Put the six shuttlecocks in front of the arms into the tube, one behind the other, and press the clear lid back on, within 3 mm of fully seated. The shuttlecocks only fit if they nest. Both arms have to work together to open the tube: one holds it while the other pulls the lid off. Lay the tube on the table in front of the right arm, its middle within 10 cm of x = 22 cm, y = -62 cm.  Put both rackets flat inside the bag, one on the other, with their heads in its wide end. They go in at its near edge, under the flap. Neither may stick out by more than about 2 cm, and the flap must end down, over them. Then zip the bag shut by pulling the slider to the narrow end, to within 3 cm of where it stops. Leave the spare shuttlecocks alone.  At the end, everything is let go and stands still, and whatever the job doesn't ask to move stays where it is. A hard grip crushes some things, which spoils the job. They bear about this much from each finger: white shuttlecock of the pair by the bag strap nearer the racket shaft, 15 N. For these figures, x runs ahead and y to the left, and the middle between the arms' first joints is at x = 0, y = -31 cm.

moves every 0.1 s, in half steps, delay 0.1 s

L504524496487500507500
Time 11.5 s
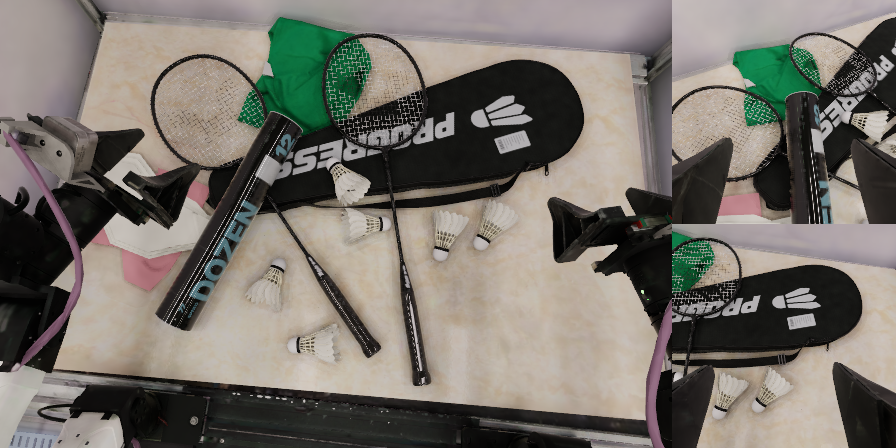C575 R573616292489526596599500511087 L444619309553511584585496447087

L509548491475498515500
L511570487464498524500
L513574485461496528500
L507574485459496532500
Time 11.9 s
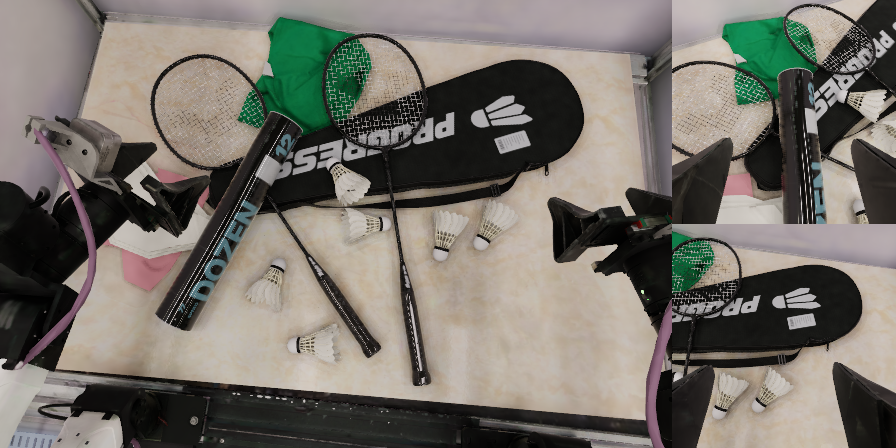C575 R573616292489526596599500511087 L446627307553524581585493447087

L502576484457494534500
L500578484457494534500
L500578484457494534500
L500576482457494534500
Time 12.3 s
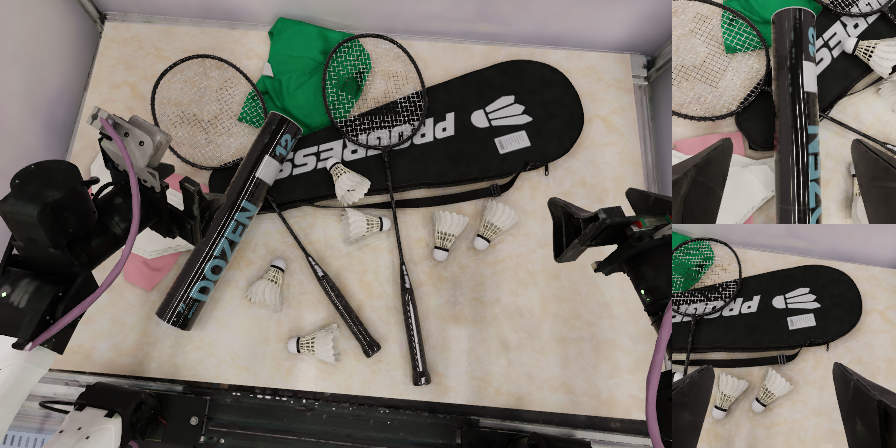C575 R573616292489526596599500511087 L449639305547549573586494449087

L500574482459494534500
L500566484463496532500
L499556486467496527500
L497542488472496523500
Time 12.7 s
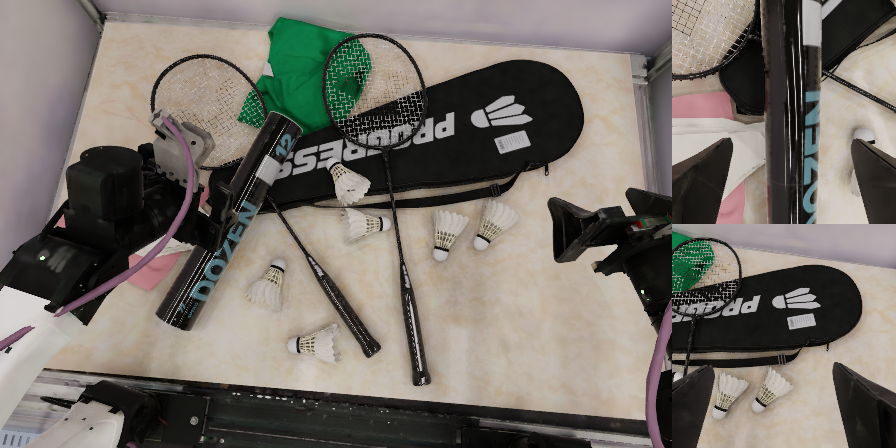C575 R573616292489526596599500511087 L450652302537571560587496451087

L497520494483496516500
L500514496487496513500
L500510498489496511500
L502510500489496509500
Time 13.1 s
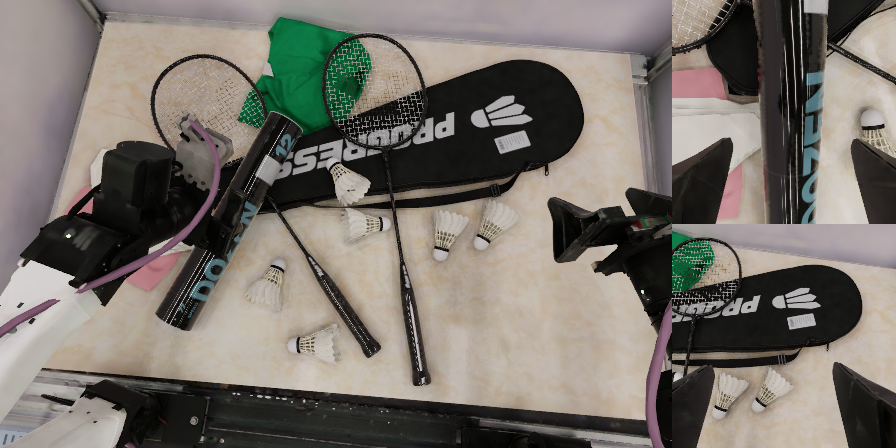C575 R573616292489526596599500511087 L450658299530580552587498452087

L502510500489496507500
L504508500491496507500
L506506499491496507500
L506506501491498507500
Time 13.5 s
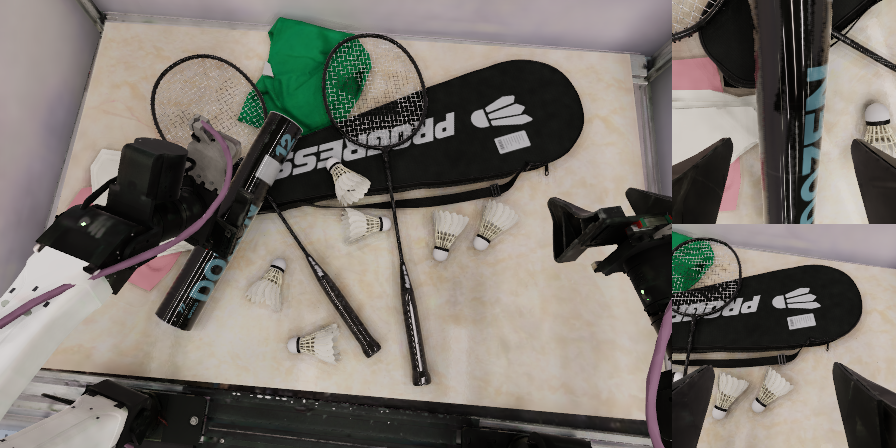C575 R573616292489526596599500511087 L450662299527584547588499452087

L504504502492496505500
hold
L502492502
L502490504
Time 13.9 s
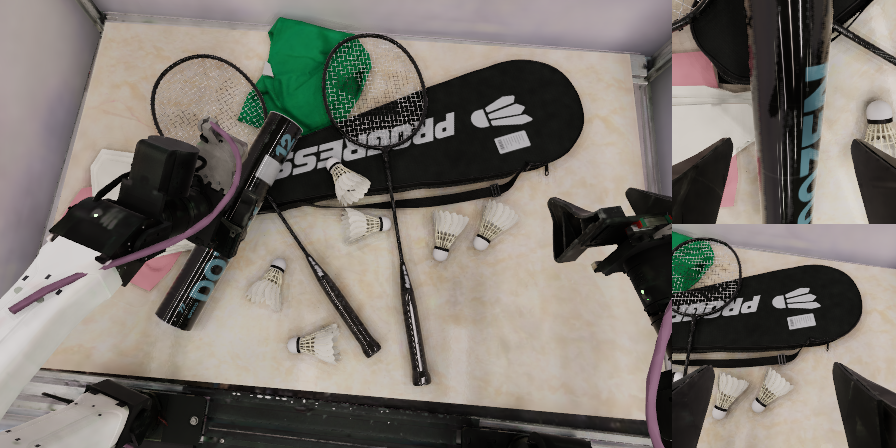C575 R573616292489526596599500511087 L451664298524587543588499453087

L503488506
L503490506
L502496502
hold
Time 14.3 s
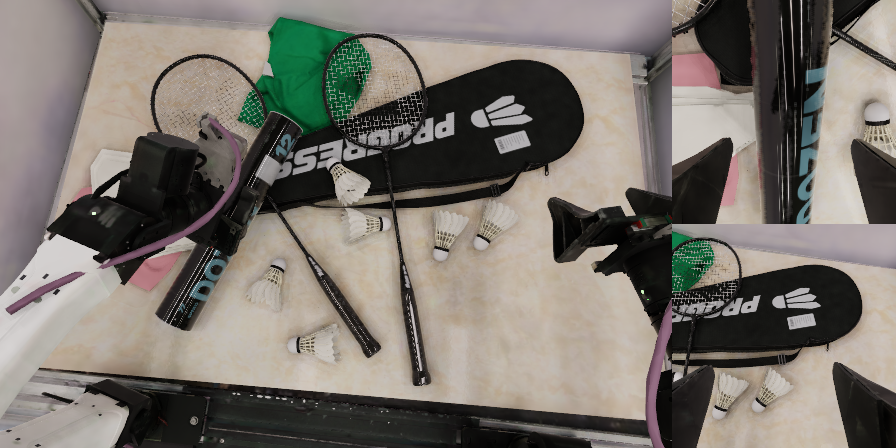C575 R573616292489526596599500511087 L451662299524586544589499453087

hold
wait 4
L501528510
L502556518500502500500
L502566522
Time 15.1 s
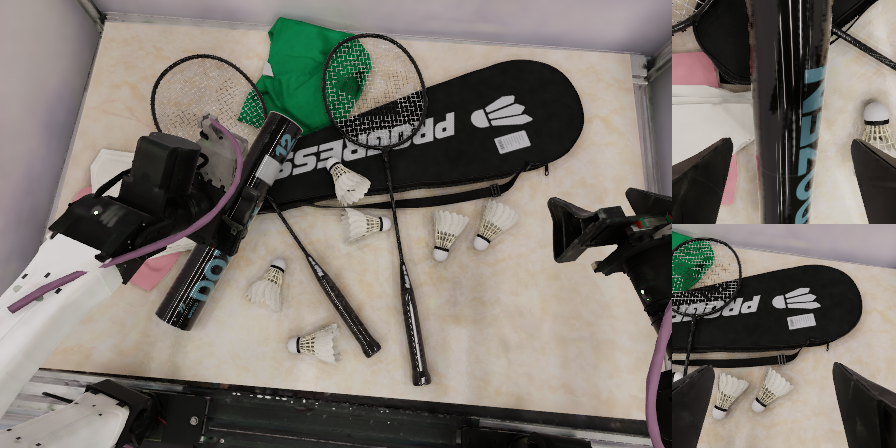C575 R573616292489526596599500511087 L451663299523587544589499454087

L502574522
L506560523
L507548527508504497500
L504532522508502497500
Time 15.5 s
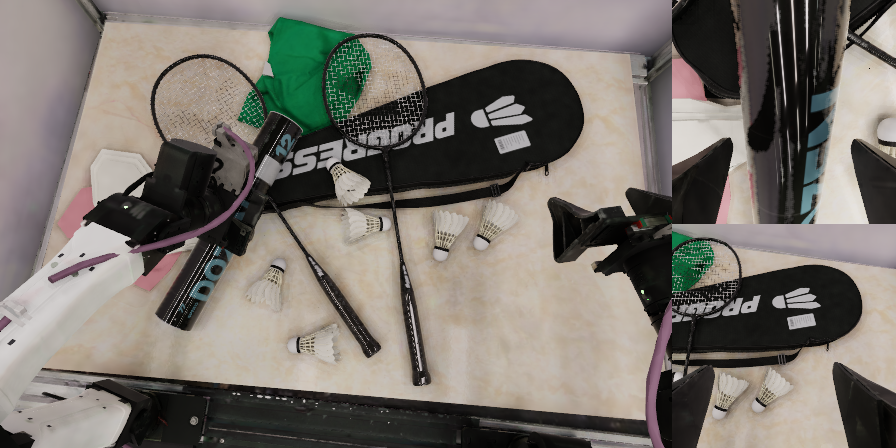C575 R573616292489526596599500511087 L452674300522589541589499454087

L504530518506502499500
L501526514506502499500
L501530512
L501532508
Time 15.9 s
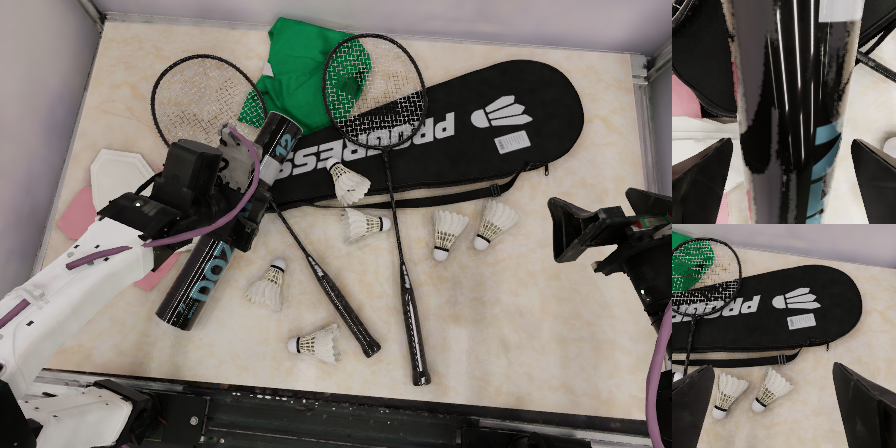C575 R573616292489526596599500511087 L453677303523588542589499454087

L501528508
L501526508
L501526508
L500524504
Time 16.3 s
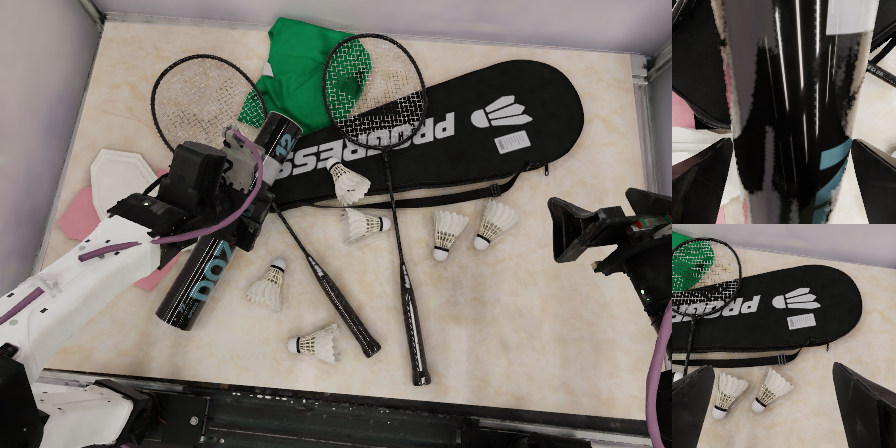C575 R573616292489526596599500511087 L453681304523588542589499454087

L500518504
L498512502
L498508502
L498508500
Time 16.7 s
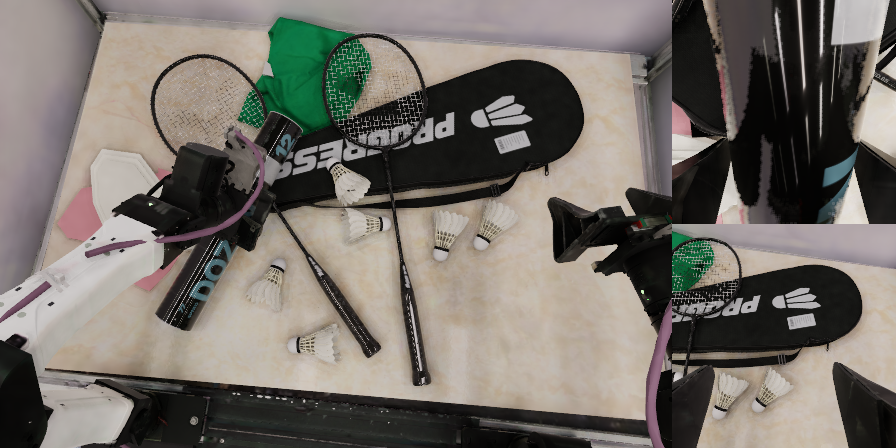C575 R573616292489526596599500511087 L453682304523588542589499454087

L498508500
L498508498
L498504500
hold
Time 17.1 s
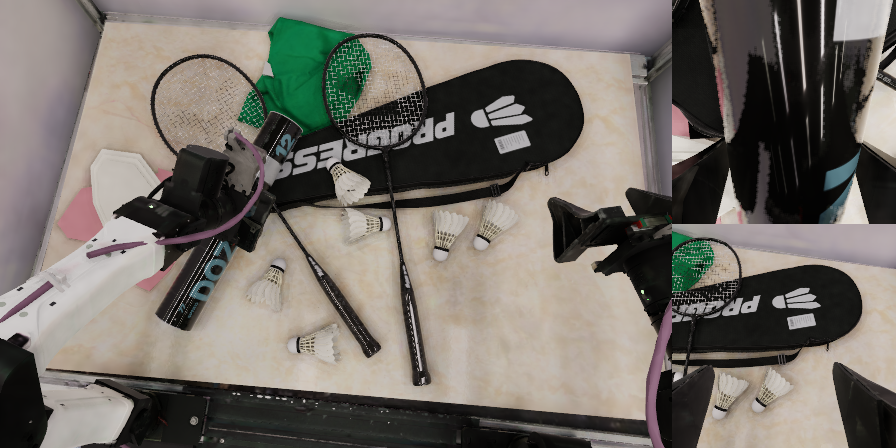C575 R573616292489526596599500511087 L453683304523587543589499454087

hold
hold
L498500500500500500460
L498500498500500500460
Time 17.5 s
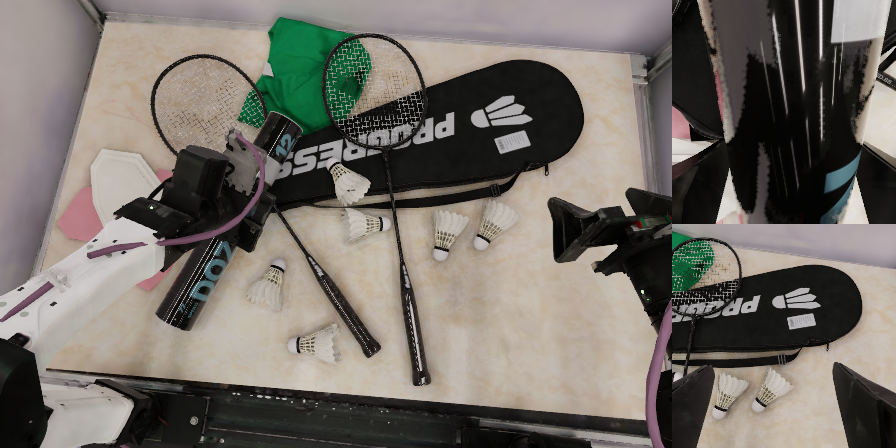C575 R573616292489526596599500511087 L453683304523587543588500453082

L498500498500500500460
L498500498500500500460
L498500498500500500460
L498500500500500500460
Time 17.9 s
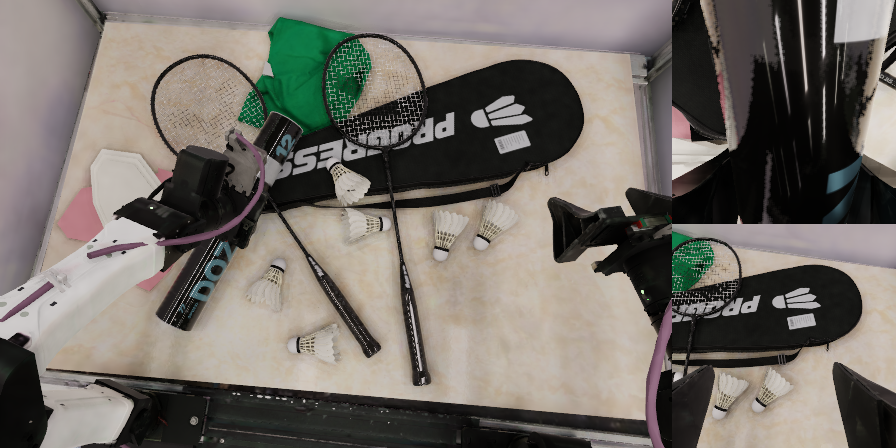C575 R573616292489526596599500511087 L453683304523587543588500453062

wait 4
L498470498
L498440498
L498436498
L502410504500492496490
L507392511503484494490
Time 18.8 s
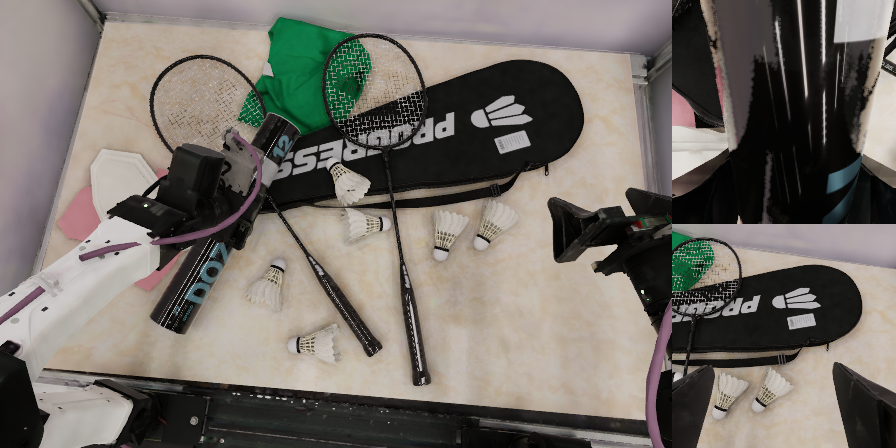C575 R573616292489526596599500511087 L452681303522588541588500453062

L507404509501470490490
L507424505501456486490
L504448500496446484490
L504458500494440482490
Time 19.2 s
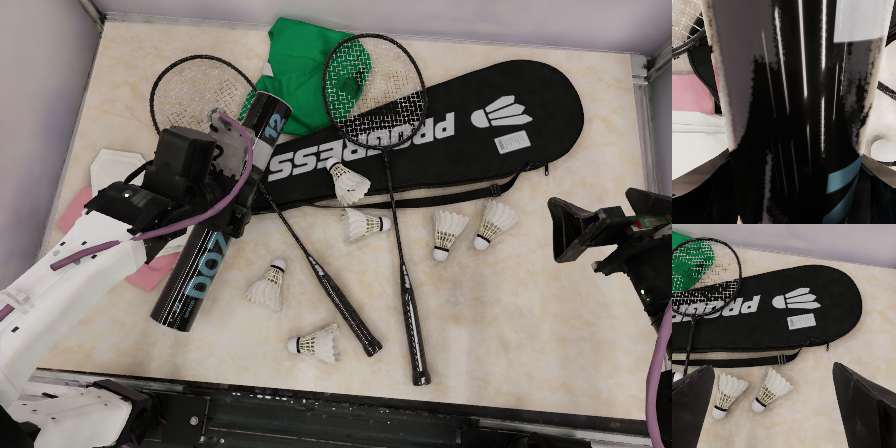C575 R573616292489526596599500511087 L453671305521587544593497462062

L507456505498438482490
L509450511500438480490
R473510489502486500500 L509448513502438480490
R446520479502472502500 L510446515504438479490
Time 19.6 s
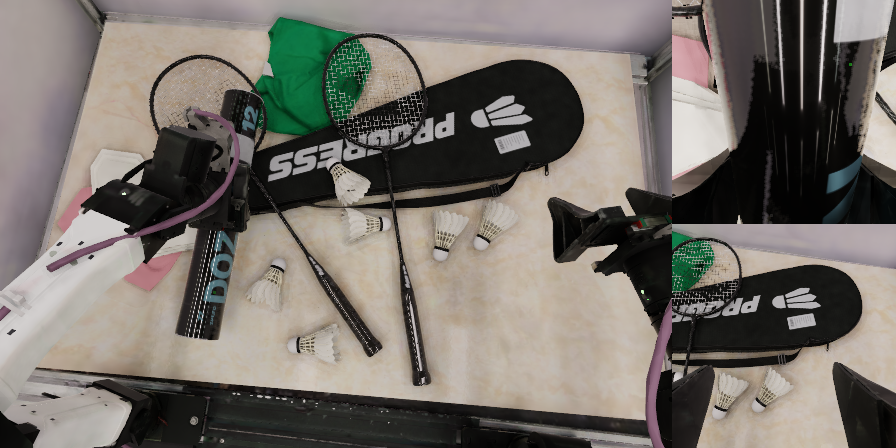C575 R573616292489526596599500511087 L452670304514589544599490488062

R444520480502472502500 L511450513505452485490
R427520473506462501500 L509452513505452485490
R421516472510458501500 L509450511505450485490
R431514475508462501500 L511454511505458487490
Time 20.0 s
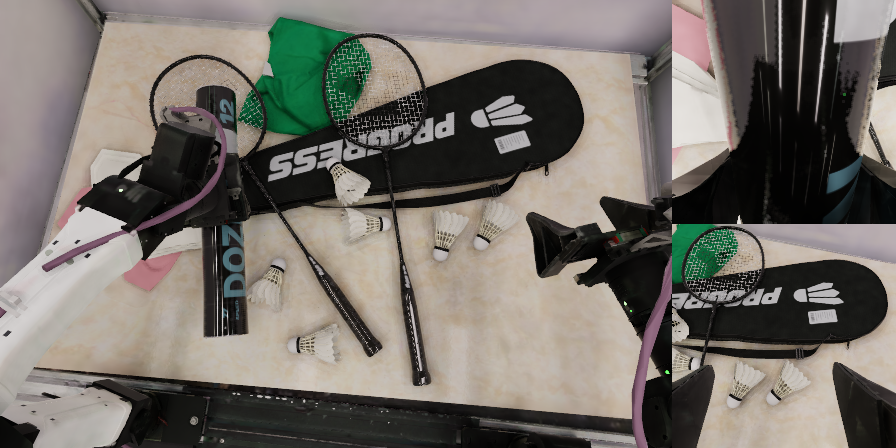C575 R566620289478527594597502523087 L452668305509589545598485511062

R423514474510458501500 L511452511505456487490
R419510474512454503500 L511452509505452485490
R427512475510460501500 L511456509505460487490
R423516470510458503500 L509456509505456487490
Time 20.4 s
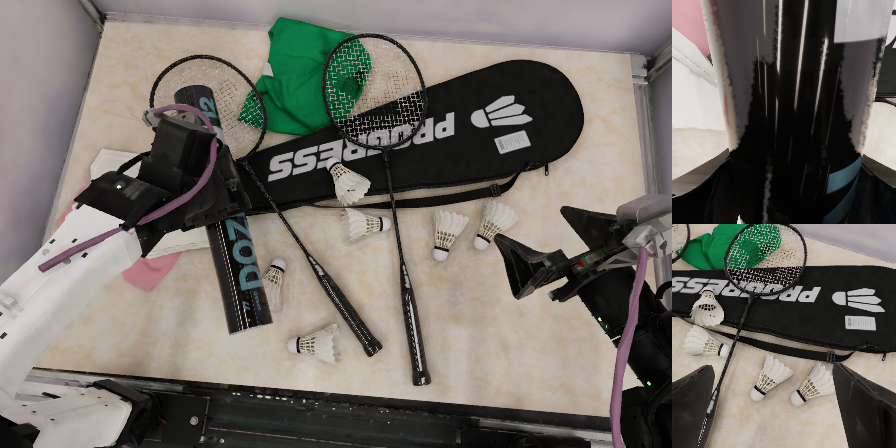C575 R556624286461525588592503540087 L452666305505589546593480529062

R419512470512456503500 L509456509505452487490
R431510473510462503500 L509458509505460489490
R425512471510458503500 L509458509505456489490
R423512470512456503500 L507460507503452488490
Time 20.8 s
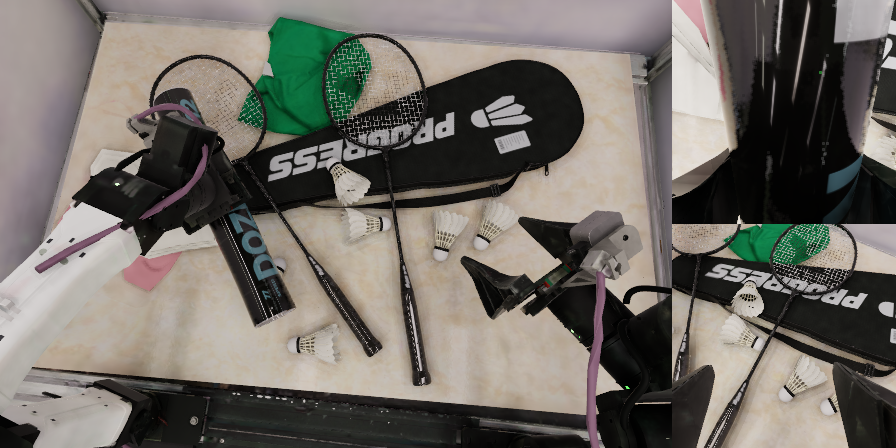C575 R545627282445523580583504556087 L452664306501589546586476546062

R431514473510462501500 L507462507503458490490
R425520469510458501500 L507462507503456490490
R423520470510456503500 L505466506501452490490
R435518472508462503500 L505468506501460492490
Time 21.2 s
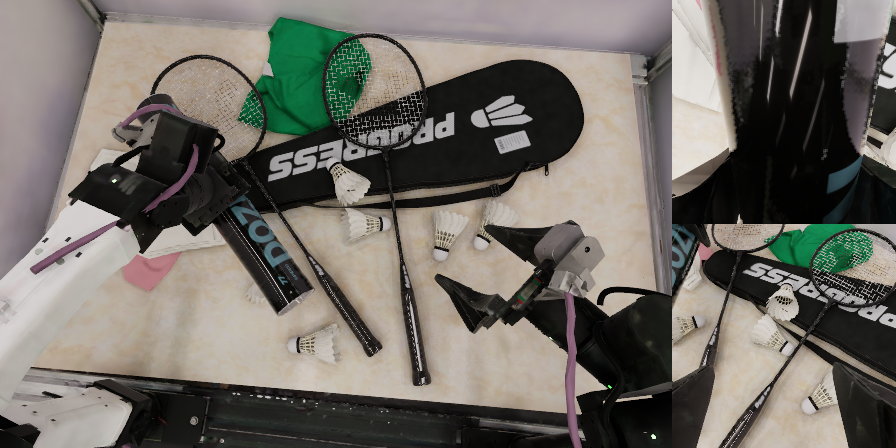C575 R536630278431520570572503570087 L453662306497589545575472561062

R427520473508462503500 L505470506499458492490
R425516475510462503500 L505474506499458492490
R423516478510462503500 L504476504497458492490
R431516489508472503500 L504478504499462494490
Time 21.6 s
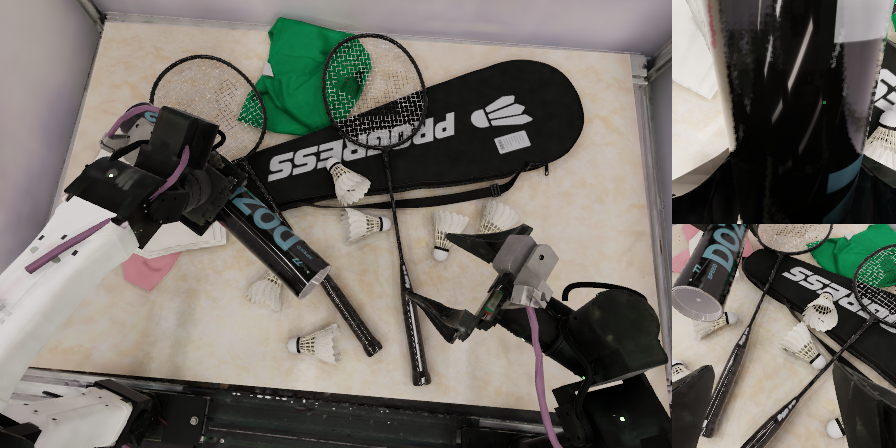C575 R525634274420518557558503581087 L453659307494590543561469573062

R444508500508482503500 L502480502500468496490
R450502507508488503500 L502482502500472498490
R461502510508494501500 L502482502500478500490
R471500513506498501500 L502482504500480500490
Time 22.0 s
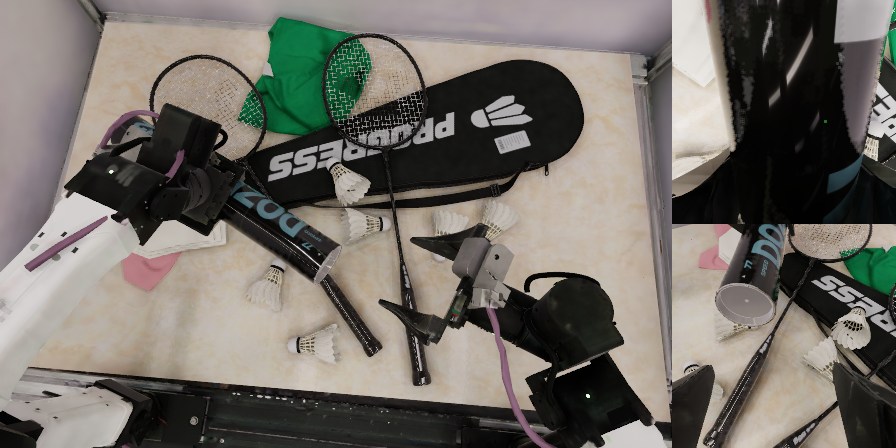C575 R516636274414517547548502588087 L453658307492591541550468581062

R475494513506500503500 L504482504500484502490
R479492512506500503500 L502482504500486502490
R479490512506500503500 L502484504500486502490
R479490510 L502484502500486502490
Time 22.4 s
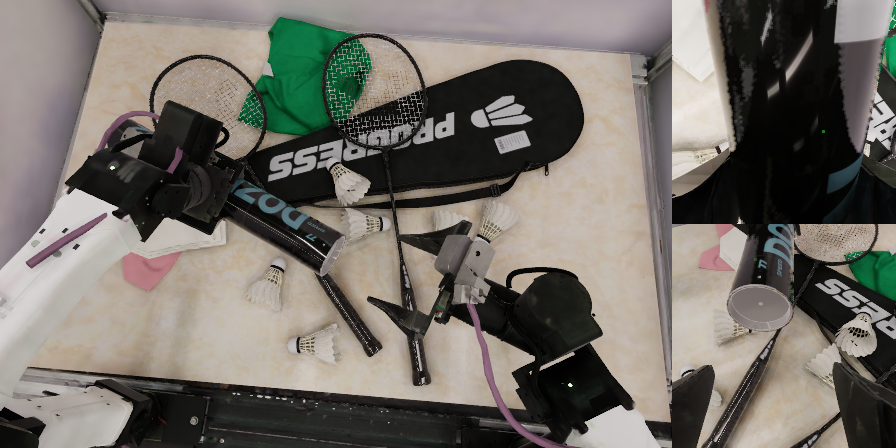C575 R513638275413517546547501588087 L453658307491591540545468584062

R479490510 L502484502502488502490
R483486510 L502484502502490502490
R489484509 L502484502502492504490
R493480509 L502484502502494504490
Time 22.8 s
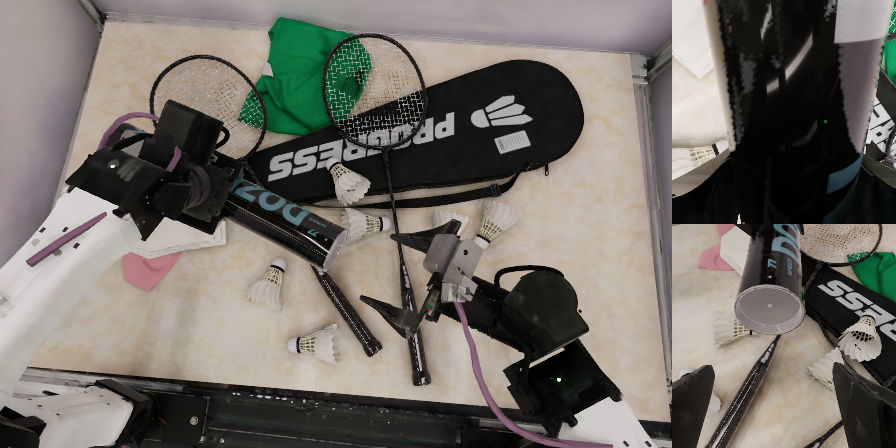C575 R510639275413518546547501588087 L453658307490591539541468585062

R495480507 L502484502502494504490
R494480505 L502486502
R494480505 L500492502
R494482505
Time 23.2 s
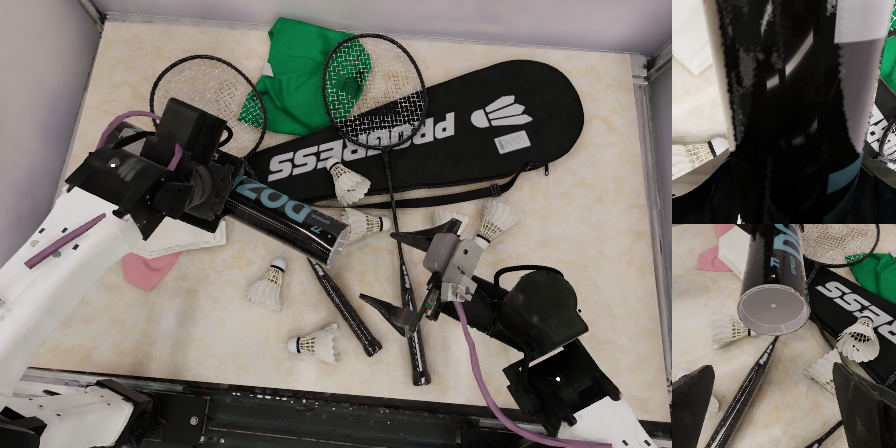C575 R510639276413517546547500588087 L454656307489591540540467586062

R494488503
R498494500
R498502500
hold
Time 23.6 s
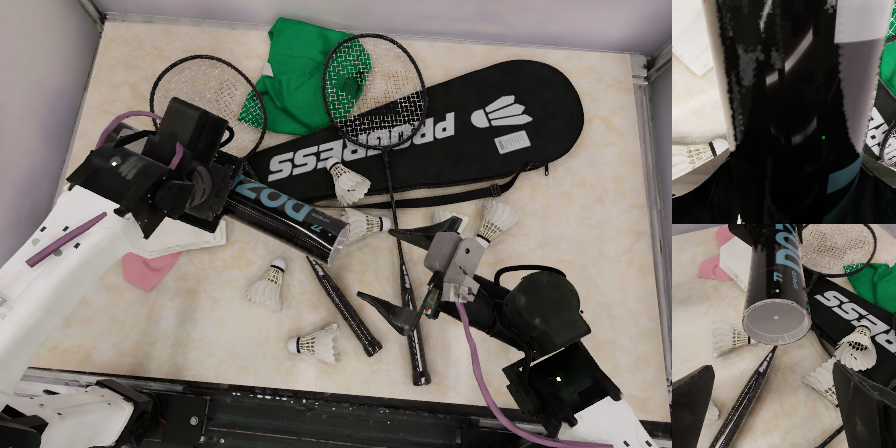C575 R509636276413515546547500588087 L453656307487591540539468586062

hold
hold
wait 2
R483516508500498498500
R468530517500496498500
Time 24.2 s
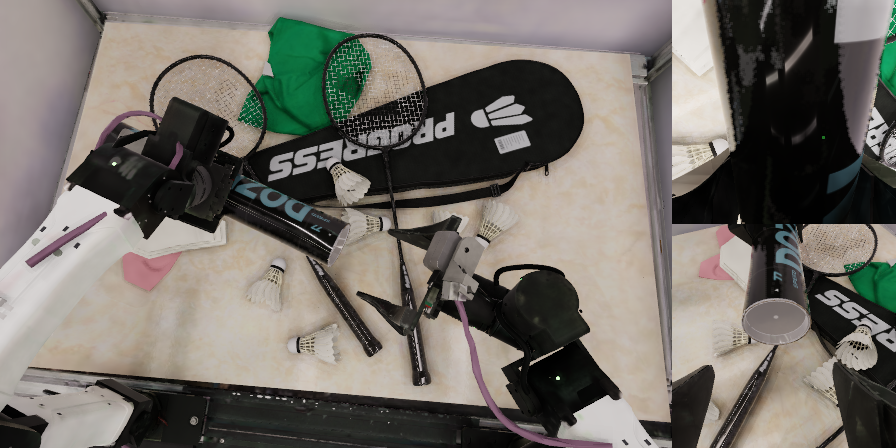C575 R509637276413515546547500588087 L453656307487591540539468586062

R468530517
R468526521
R472506521506500501500
R470502521508500503500
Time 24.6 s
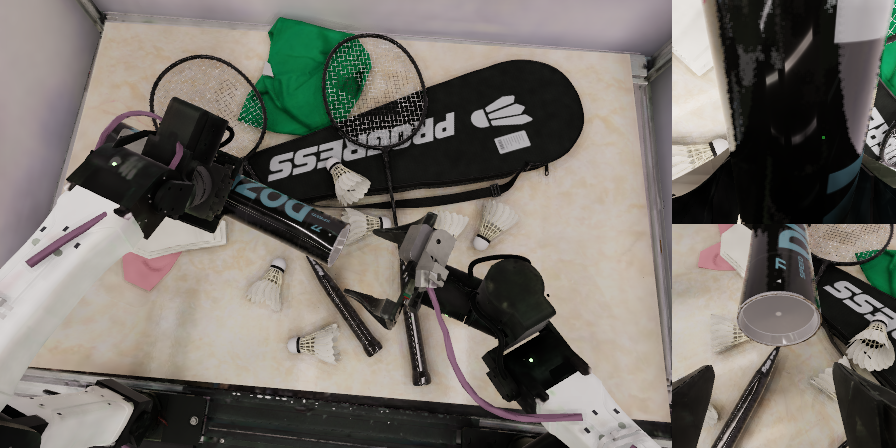C575 R504644278412518544545502589087 L453656307487591540539468586062

R478500518506500503500
R482498516
R483492514
R481492514
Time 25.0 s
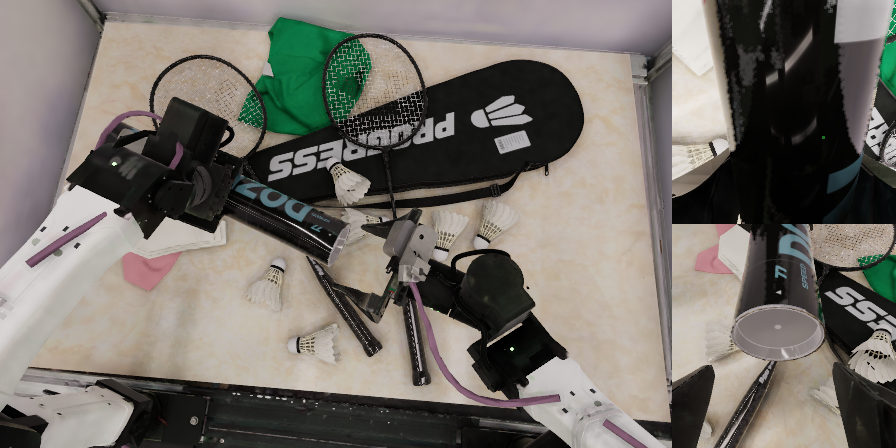C575 R500646280412518544545501589087 L453656307487591540539468586062

R483494514
R483496514
R485496512
R487496509
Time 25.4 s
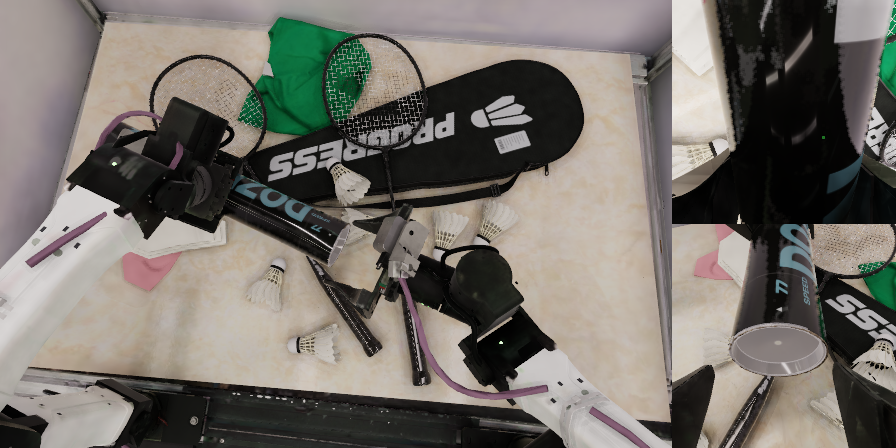C575 R498646282412517544544500590087 L453656307487591540539468586062

R493494507
R496496504
R498496504
R498496504
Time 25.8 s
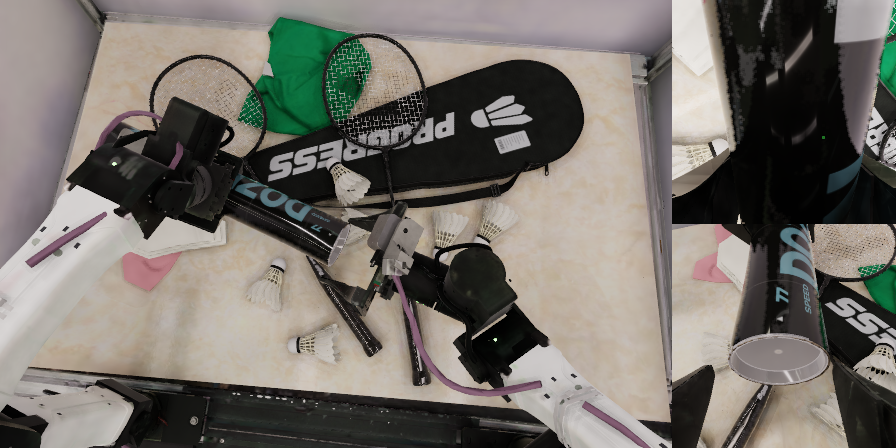C575 R496645282412516544544500590087 L453656307487591540539468586062

R498496502
R500496502
hold
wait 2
R500498500500500500460
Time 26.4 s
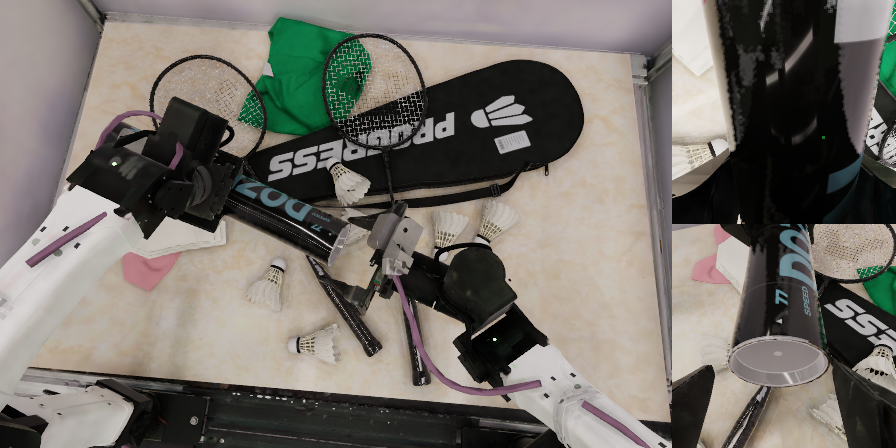C575 R496645283412516544545500589087 L453656308487591540539468586062

R500498500500500500460
R500500500500500500460
R500500498500498500460
R500500498500498500460
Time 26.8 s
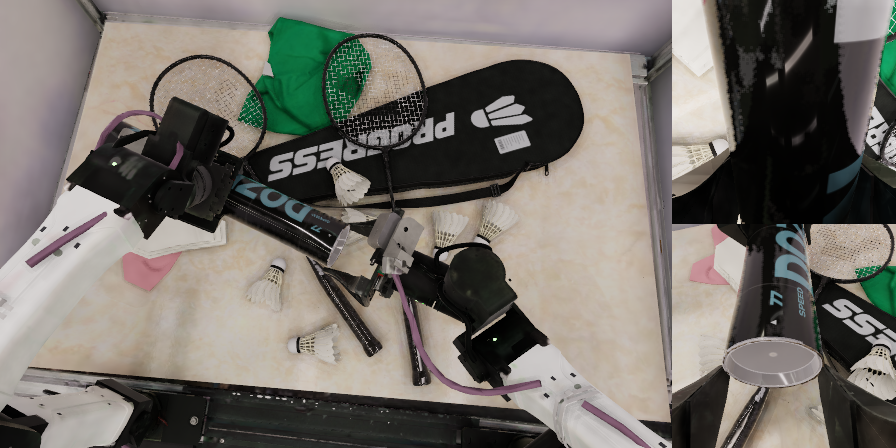C575 R496645283412516545545500589064 L453656307487591540540468586062

R500498498500498500460
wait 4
R508498495
R515496490
R528494483
R540492474
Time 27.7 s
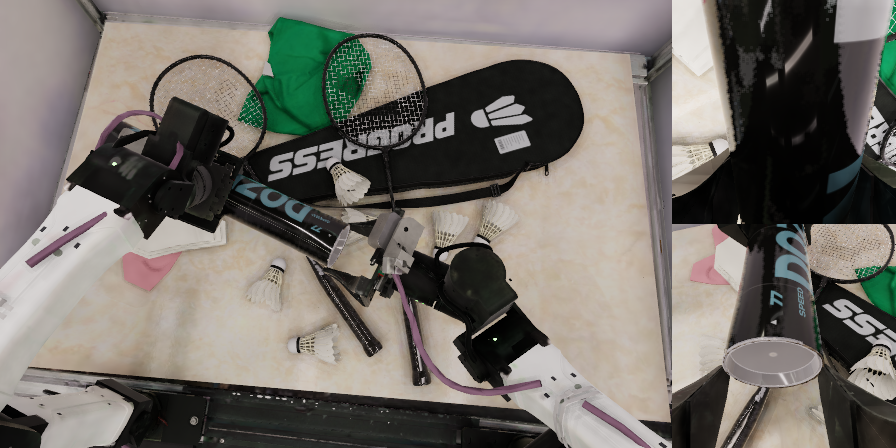C575 R497645283412516544545500589064 L454656307488591540540468586062

R563498466495500494490
R578506458493502489490 L488502501
R586524457483506476490 L478504502499496508490
R582546458474506464490 L482504500499498506490
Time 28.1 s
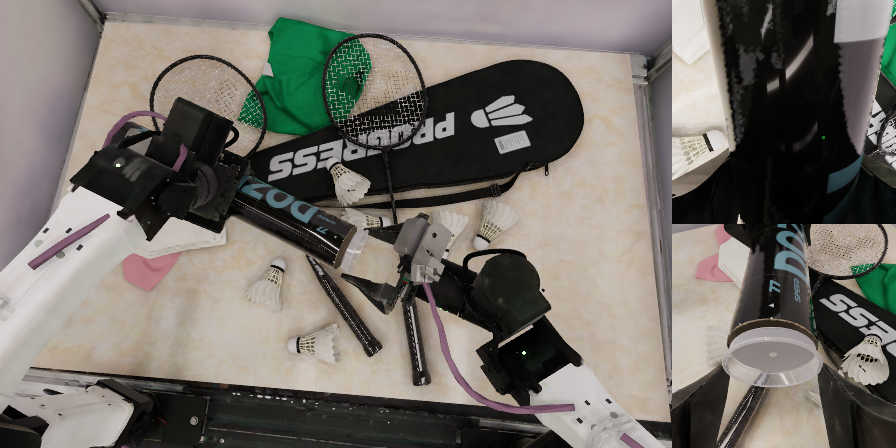C575 R504640280412515545546500589064 L456655307491591540540466585062

R578578456461508452490 L488504497
R580588460456508446490 L493504495
R584584459456510444490 L497504494
R590580457458512444490 L499504494
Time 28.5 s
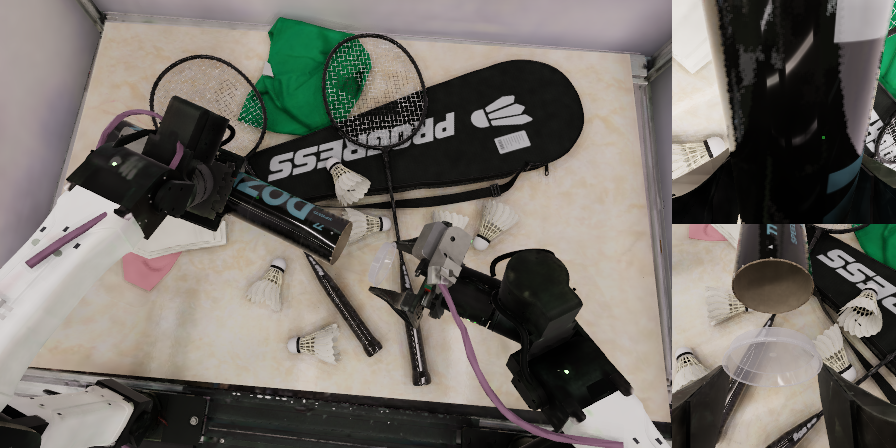C575 R513643275417534544548503588064 L454655308488591541539466586062

R594578454460514444490 L499504494
R596574454460514442490 L499504494
R598572454460512442490 L489500475489494495490
R600568454460512442490 L479494456480486486490
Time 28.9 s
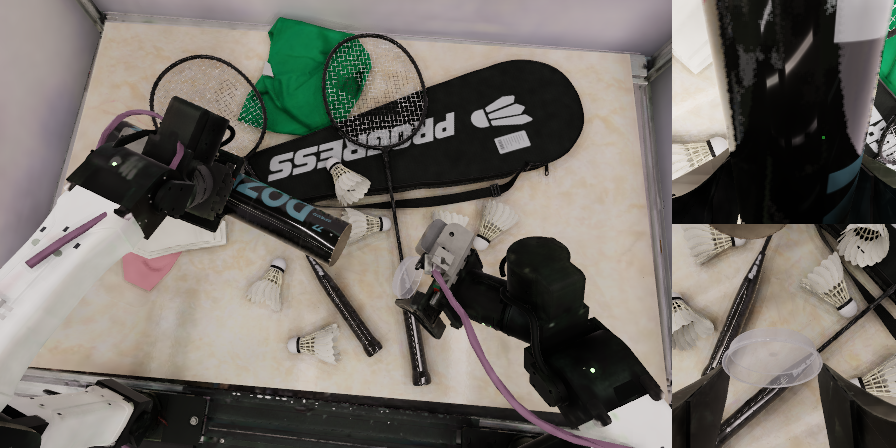C575 R523650271430558541554506584064 L454655307488591540540467586062

R600572454458512442490 L470488437472480479490
R601574448456512440490 L468480425469474469490
R601570448458512442490 L475472416468472465490
R601564448458510442490 L481470411466472463490
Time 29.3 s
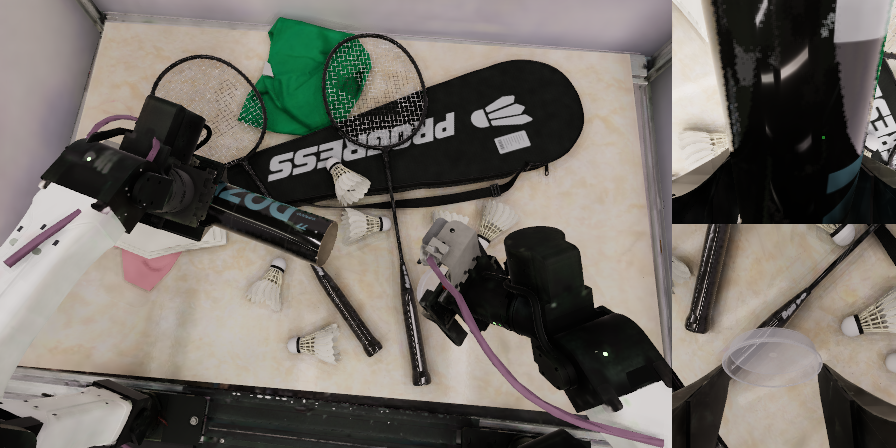C575 R534656268447578533560507580064 L447655302489595528531476592062

R603560447458510442490 L483476407462472464490
R603556447458510442490 L482480403460472462490
R603552445458510442490 L484480403460472462490
R603548445458508442490 L486478401460472462490
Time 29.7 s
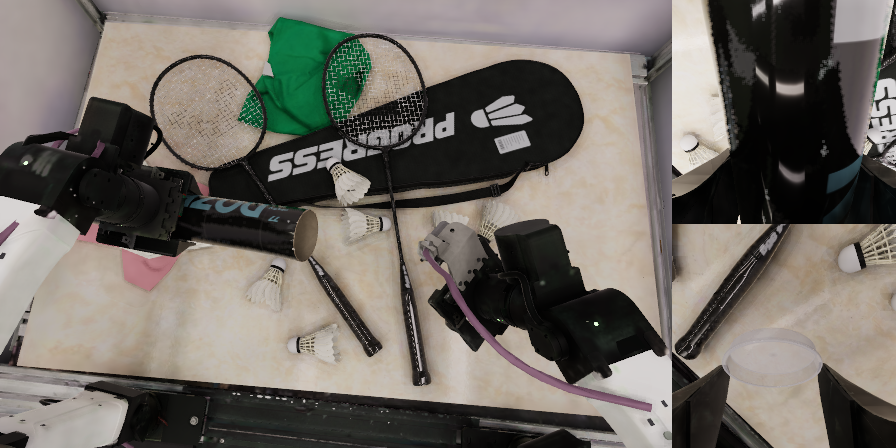C575 R545663264468592522566506575064 L442651293499599514515486598062

R601554446460508444490 L500482422469480469490
R599562446460508446490 L510488443477488476490
R582574452470504457490 L520494462486494483490
R562580456475502468490 L521496472491496487490
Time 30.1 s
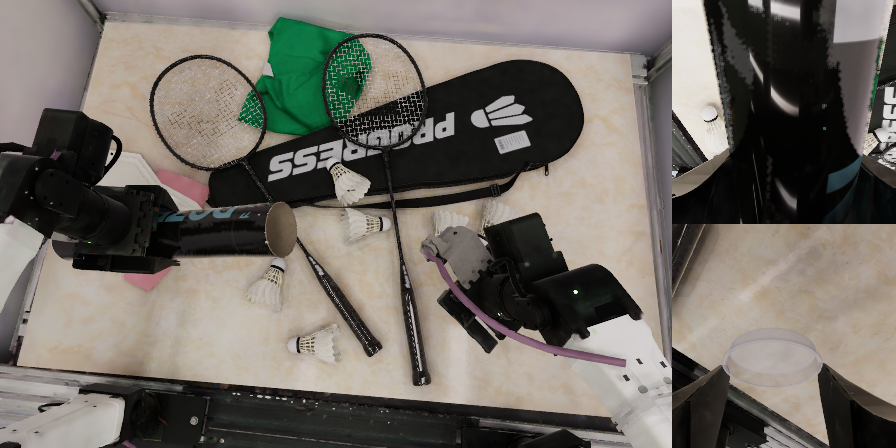C575 R555670261488599509570502571064 L438649285508600503505496600062

R546580459480500478490 L518496476493496489490
R535562472486498483490 L516496476493496489490
R528552479491498487490 L514496480495496490490
R526546479493498489490 L511496487497496494490
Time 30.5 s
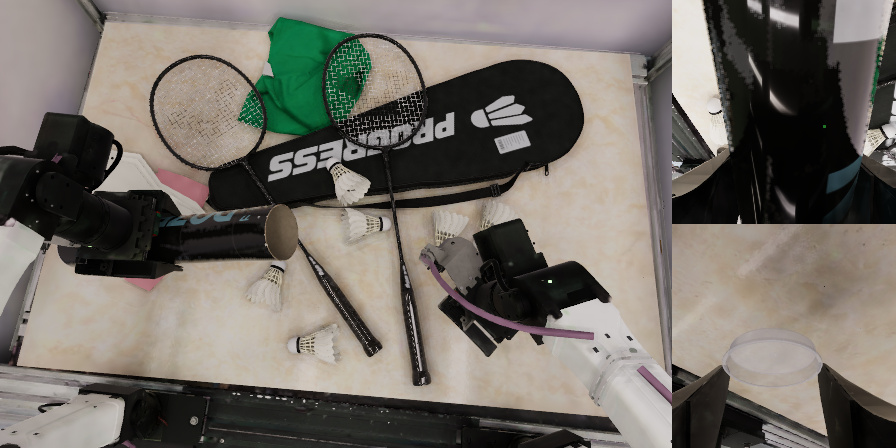C575 R558679258495600503572501570064 L439649283511599501505499600062

R526544475491498489490 L506498495
R525542471489498489490
R525538471489498489490
R527536469489498489490
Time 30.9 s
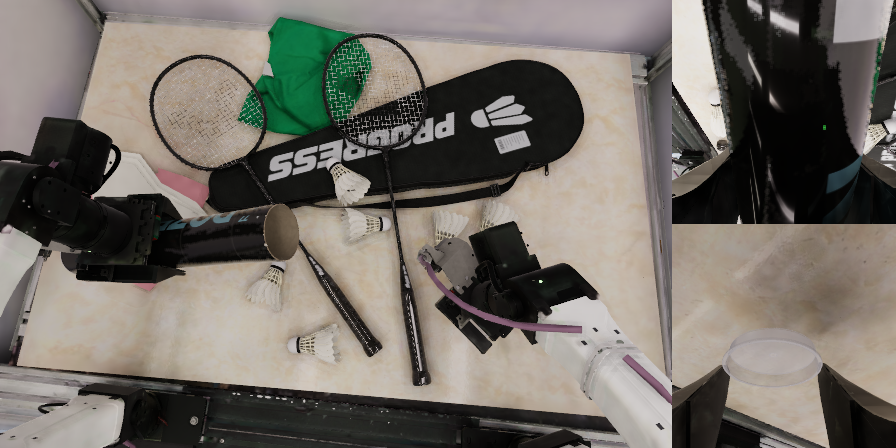C575 R558683259496600504572501570064 L440649282513599500502500600062

R527534469489498489490
R527534467489498489490
R527530467489498489490
R527524467487498489490
